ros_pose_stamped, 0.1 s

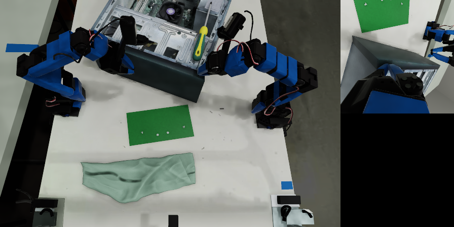R 35 -65 183, 8 65 -76, -15 76 63, 0. L 51 107 169, 14 -54 -83, -99 0 -16, 4. Camera -266 5 678, 34 -2 -94, 5 -100 4
right_pose: {position: {x: 0.0348, y: -0.0655, z: 0.1830}, orientation: {x: -0.057, y: 0.936, z: 0.341, w: 0.064}}
right_gripper: {position: 0.0000}
left_pose: {position: {x: 0.0515, y: 0.1069, z: 0.1689}, orientation: {x: 0.661, y: -0.691, z: 0.255, w: 0.144}}
left_gripper: {position: 0.0040}

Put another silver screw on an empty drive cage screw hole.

right_pose: {position: {x: 0.0371, y: -0.0661, z: 0.1750}, orientation: {x: -0.057, y: 0.936, z: 0.341, w: 0.064}}
left_pose: {position: {x: 0.0761, y: 0.1101, z: 0.1836}, orientation: {x: 0.691, y: -0.659, z: 0.265, w: 0.134}}
left_gripper: {position: 0.0000}
